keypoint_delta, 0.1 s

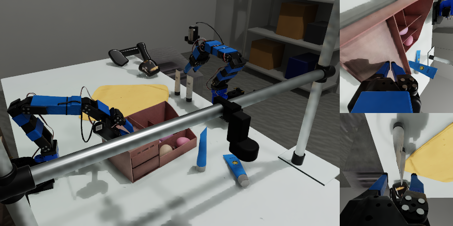R 89 406 1045, -29 82 50, -87 0 -50, 38. L -108 439 645, 68 71 20, 68 -71 19, 6. Camera 554, 0 51 86, 100 0 0

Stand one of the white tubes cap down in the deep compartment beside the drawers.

R500500500496500498504500503 L496509500497503498503496500
